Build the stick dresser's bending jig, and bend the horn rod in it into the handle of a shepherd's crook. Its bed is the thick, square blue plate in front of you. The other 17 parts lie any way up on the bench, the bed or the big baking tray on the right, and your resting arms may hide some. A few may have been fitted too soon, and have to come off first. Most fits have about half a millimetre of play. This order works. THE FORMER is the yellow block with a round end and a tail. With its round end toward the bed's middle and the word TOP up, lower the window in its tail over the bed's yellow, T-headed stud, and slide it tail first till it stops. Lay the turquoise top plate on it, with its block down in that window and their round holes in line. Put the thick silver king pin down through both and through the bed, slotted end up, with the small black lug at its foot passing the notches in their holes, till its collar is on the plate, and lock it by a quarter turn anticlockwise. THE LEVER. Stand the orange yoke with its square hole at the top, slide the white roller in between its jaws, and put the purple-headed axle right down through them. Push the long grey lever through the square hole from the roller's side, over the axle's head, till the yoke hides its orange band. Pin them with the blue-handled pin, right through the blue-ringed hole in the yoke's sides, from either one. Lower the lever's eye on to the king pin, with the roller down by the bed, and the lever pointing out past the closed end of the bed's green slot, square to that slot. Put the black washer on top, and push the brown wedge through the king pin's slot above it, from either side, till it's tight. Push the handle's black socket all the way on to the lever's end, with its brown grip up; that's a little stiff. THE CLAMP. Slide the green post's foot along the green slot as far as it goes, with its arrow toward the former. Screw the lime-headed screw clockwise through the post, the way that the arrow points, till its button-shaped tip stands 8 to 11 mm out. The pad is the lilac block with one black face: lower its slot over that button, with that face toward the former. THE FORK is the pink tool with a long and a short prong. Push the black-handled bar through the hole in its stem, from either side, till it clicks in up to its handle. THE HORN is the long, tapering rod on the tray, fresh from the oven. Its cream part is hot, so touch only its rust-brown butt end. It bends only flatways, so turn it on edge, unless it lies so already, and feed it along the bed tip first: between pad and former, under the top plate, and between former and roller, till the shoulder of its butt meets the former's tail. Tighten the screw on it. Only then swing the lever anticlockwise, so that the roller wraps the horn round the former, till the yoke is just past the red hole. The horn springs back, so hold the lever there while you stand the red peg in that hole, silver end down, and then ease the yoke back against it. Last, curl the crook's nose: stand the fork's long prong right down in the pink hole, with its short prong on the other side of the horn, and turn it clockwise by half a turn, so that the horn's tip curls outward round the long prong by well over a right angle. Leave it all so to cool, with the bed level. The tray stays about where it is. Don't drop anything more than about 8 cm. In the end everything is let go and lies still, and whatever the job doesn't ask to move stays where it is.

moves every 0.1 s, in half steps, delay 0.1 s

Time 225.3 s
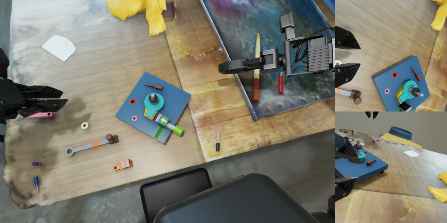C572 R544637332413548509549582531035e640595260 L417629302545581539563503422026e392575193

L392536481525490473500e502624437
L411576461521494472500e514636448
L449594462519504474500e526644467
L488608464516510475500e538640488
L525620471512514476500e544630504
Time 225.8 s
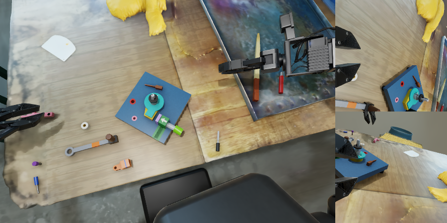C572 R544637332413548509549582531035e640595260 L399648294561561550562503422026e395604183

L553616477509518479500e548614515
L567600485508520485500e546594523
L563574492505518489500e538568523
L542542497502510492500e523540516
L516514502e510516509
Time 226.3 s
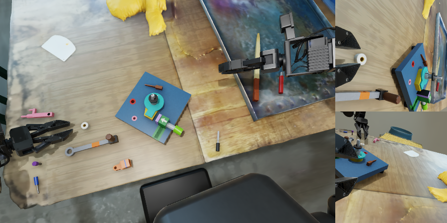C572 R544637332413548509549582531035e640595260 L413670289574551543550500414026e404625186

L504502501
hold
hold
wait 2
L504504501500502500528
L509508504500502500528
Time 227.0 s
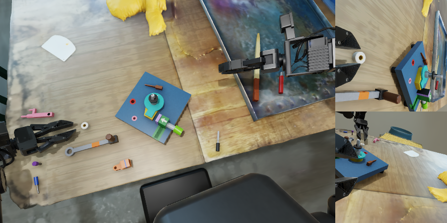C572 R544637332413548509549582531035e640595260 L413670290575551543550500413032e405627186

L515510508500500500521
L515508508500500500507
L510506502
L508506502
L509506504
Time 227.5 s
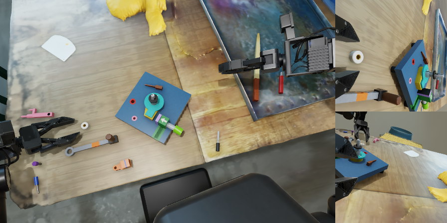C572 R544637332413548509549582531035e640595260 L416672291575551542549500413053e406628187

L511508505
L509508504
L509506504
L507504504
L508504502
